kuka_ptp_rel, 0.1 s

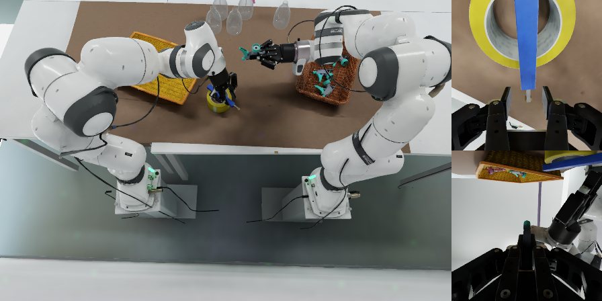R joints -1 9 11 -135 92 95 35, 438 -67 191, -10 100 -3, -100 -10 0, 13. L joints -20 -8 -32 -139 -39 132 -68, 289 18 96, -23 -35 -91, 76 -65 6, 41. Camera -278 19 1054, 33 1 -94, 3 -100 0

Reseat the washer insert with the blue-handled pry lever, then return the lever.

R: PTP_REL {A1 0.01, A2 0.06, A3 -0.04, A4 0.07, A5 -0.01, A6 -0.11, A7 0.02}
R: GRIP(0.4)
L: PTP_REL {A1 -0.05, A2 0.01, A3 0.08, A4 0.01, A5 0.01, A6 -0.02, A7 0.01}
L: GRIP(40.6)
